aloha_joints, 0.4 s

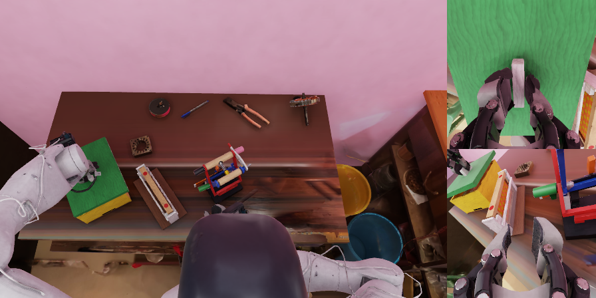R joints -48 -44 4 -129 -18 38 -14, 341 42 127, 72 67 -17, 56 -72 -41, 28. L joints -59 -44 81 -94 -64 29 -29, 474 455 143, 30 16 -94, 48 -88 0, 15. Camera 78 14 1111, 45 -2 -90, -1 -100 1
[-1.032, -0.765, 1.420, -1.633, -1.113, 0.507, -0.499, 0.13, -0.833, -0.765, 0.077, -2.250, -0.319, 0.671, -0.239, 0.23]

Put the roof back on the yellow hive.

[-1.042, -0.746, 1.438, -1.636, -1.103, 0.500, -0.484, 0.00, -0.833, -0.765, 0.077, -2.250, -0.319, 0.671, -0.239, 0.23]
